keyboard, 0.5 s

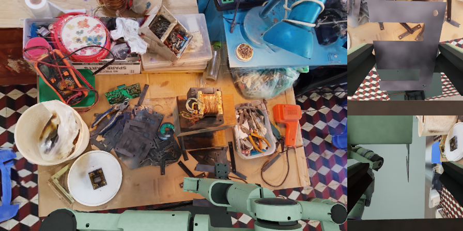R 217 635 -110, -99 0 11, 0 100 1, 75. L 187 639 -66, 2 100 -1, 99 -2 -10, 69. Camera 907, 15 97 17, 99 -15 0

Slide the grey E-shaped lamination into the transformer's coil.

R> f3 x39 L> x1
